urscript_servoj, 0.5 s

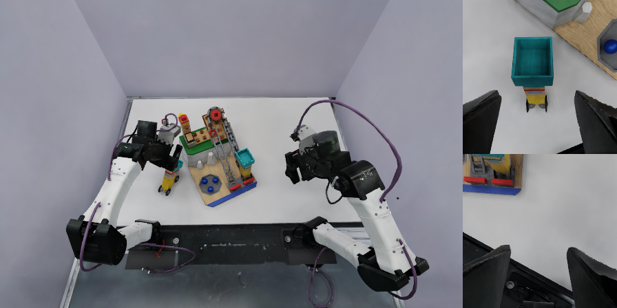R joints 26 53 76 -70 -3 -2, 175 -210 278, 61 34 -72, 49 -87 0, 56. L joints -7 68 61 -49 10 16, 270 247 167, 52 -24 -82, -45 -89 -2, 77. Camera -173 14 950, 51 -2 -86, -1 -100 1
servoj([0.4473, 0.9207, 1.3311, -1.2275, -0.0485, -0.0363]) # right
rq_move(98) # right
servoj([-0.1241, 1.1867, 1.0669, -0.8570, 0.1667, 0.2738]) # left
rq_move(38) # left

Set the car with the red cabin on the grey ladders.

rq_move(97) # right
servoj([-0.0930, 1.2209, 1.0112, -0.8001, 0.2023, 0.2946]) # left
rq_move(41) # left
